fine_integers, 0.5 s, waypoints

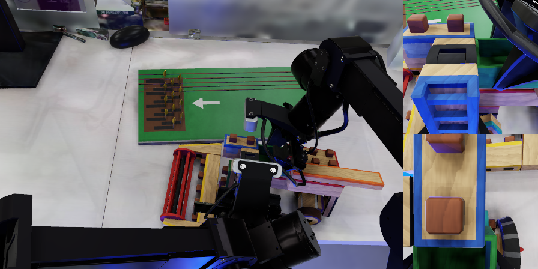R 346 -127 127, -24 40 -89, 96 -5 -28, 52. L 279 -81 130, 86 -5 -51, -6 -100 0, 31. Camera -10 8 700, 57 0 -82, 7 -100 5
34564,-12686,12679,-19874,-17730,-1226,5171,27941,-8109,13016,27027,-787,15478,3097

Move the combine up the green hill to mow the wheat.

34570,-12752,12668,-19872,-17747,-1183,1769,27948,-8164,12970,26676,-755,15952,0
